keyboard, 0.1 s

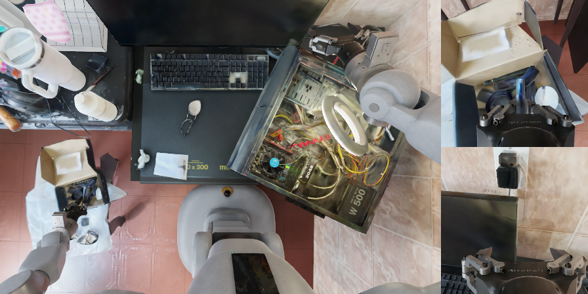R 300 660 357, -11 59 80, 99 -1 14, 102. L -601 1225 -166, -8 87 48, 100 10 -1, 17. Camera 971, 2 100 5, 100 -2 0

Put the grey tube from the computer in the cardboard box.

L> r1 z15
